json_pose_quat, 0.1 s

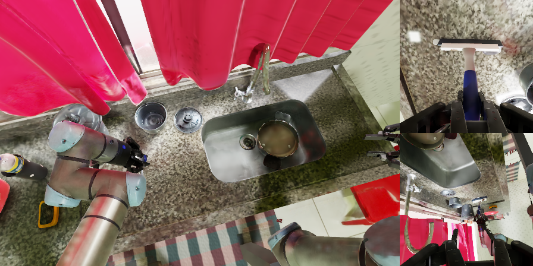R 354 -512 356, 39 82 -41, -89 45 5, 45. L 532 126 157, -4 -39 -92, 100 0 -5, 26. Camera 289 -16 919, 36 -9 -93, -25 -97 0
{"right": {"position": [0.354, -0.512, 0.356], "rotation": [0.452, -0.431, 0.721, 0.302], "gripper": 0.045}, "left": {"position": [0.532, 0.126, 0.157], "rotation": [0.126, 0.688, 0.697, -0.158], "gripper": 0.026}}

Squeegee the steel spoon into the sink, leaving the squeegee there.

{"left": {"position": [0.533, 0.110, 0.156], "rotation": [0.127, 0.688, 0.697, -0.158], "gripper": 0.000}}
